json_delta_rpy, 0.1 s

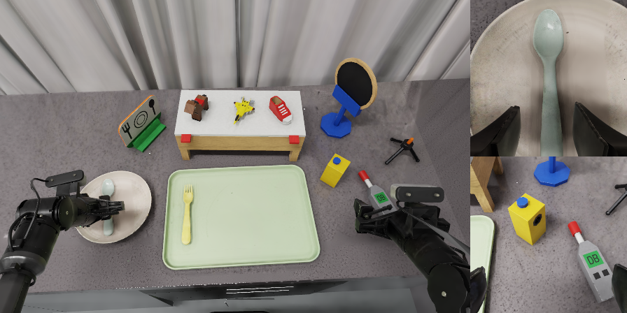R 227 -302 168, 79 -1 -61, -2 -100 -1, 96. L 266 324 61, 39 7 -92, 18 -98 0, 40. Camera 4 -2 722, 53 0 -85, -2 -100 -1

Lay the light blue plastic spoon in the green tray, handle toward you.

{"right": {"grip": 0.97}, "left": {"position": {"x": 2.5, "y": -0.3, "z": -2.0}, "rotation": {"roll": 0.0, "pitch": -0.2, "yaw": 0.1}, "grip": 0.41}}
